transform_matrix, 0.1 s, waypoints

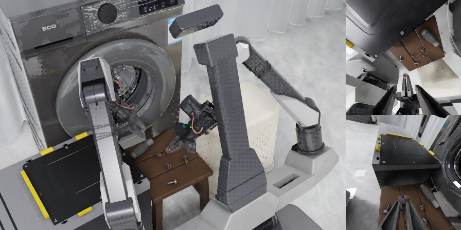R 241 22 407, 33 59 -74, 94 -24 23, 4. L 294 100 495, -37 -47 -80, 79 -61 -1, 28. Camera -581 575 1467, 61 -42 -67, -56 -83 0
right matrix: 0.046 0.943 0.330 0.241 0.769 -0.245 0.590 0.022 0.637 0.227 -0.737 0.407; gripper: 0.004
left matrix: 0.484 0.794 -0.367 0.294 0.642 -0.608 -0.467 0.100 -0.594 -0.010 -0.804 0.495; gripper: 0.028

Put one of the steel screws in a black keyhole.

right matrix: 0.244 0.816 0.524 0.248 0.643 -0.541 0.542 0.046 0.726 0.205 -0.657 0.433; gripper: 0.000
left matrix: 0.498 0.784 -0.370 0.293 0.634 -0.621 -0.462 0.099 -0.592 -0.005 -0.806 0.495
